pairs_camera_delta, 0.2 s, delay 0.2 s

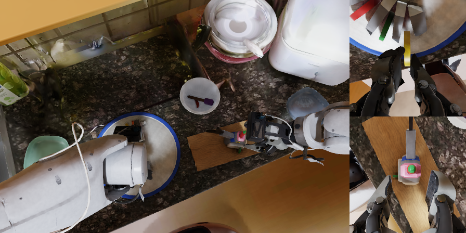R 208 58 753, -66 14 74, 17 -93 32, 52. L -101 166 720, 1 32 95, 100 -2 0, 7. Camera 812, 0 -33 -94

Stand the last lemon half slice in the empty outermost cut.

R: position x=-6 y=+2 z=+9 rotation rx=+0.0 ry=+0.0 rz=+0.2 grip=-1 | L: position x=+1 y=+4 z=+9 rotation rx=-0.5 ry=-0.3 rz=-0.2 grip=-7
